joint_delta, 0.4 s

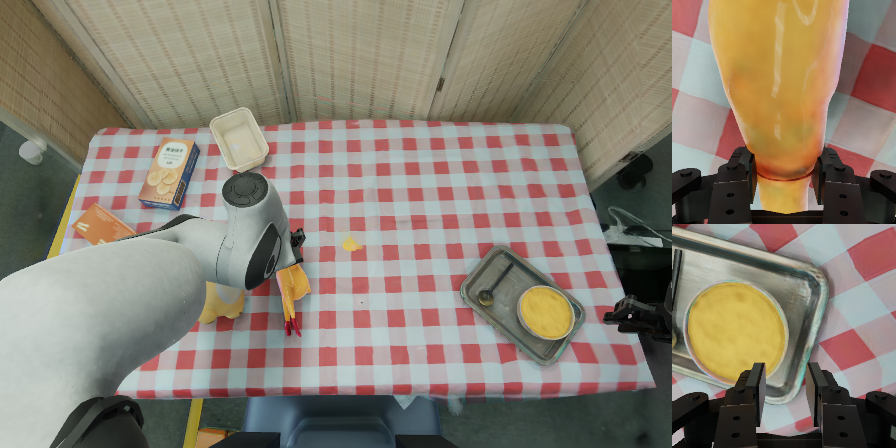R joints -18 -6 -26 -145 12 136 -68, 341 -526 171, 9 17 -98, -46 -87 -19, 25. L joints -14 19 1 -134 -1 154 101, 501 134 55, 0 -1 -100, -37 93 -1, 30. Camera 246 -14 864, 38 2 -92, 2 -100 -2

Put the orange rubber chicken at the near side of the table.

L501428500495504431498470
